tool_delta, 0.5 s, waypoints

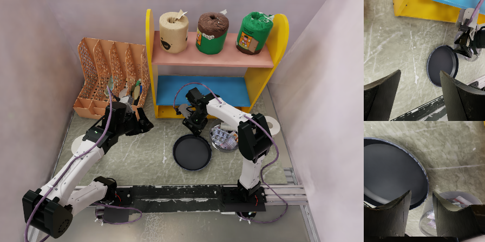R 113 872 472, -23 97 3, 49 9 87, 37. L -130 749 429, 43 59 68, 85 -51 -9, 68. Camera 944, 4 85 52, 100 -4 0

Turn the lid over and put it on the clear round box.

R496497544507501479501 L500500500500500500499
